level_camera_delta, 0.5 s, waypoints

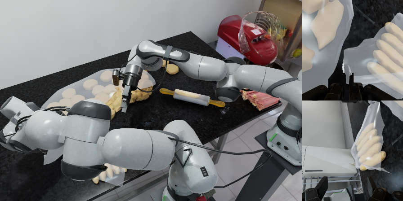R -130 889 812, -21 38 -90, -5 92 40, 70. L -382 1003 679, 50 86 3, 77 -43 -48, 9. Camera 1057, 0 72 70, 100 0 0

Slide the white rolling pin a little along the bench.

R500500500500500500499 L485490503501500500536
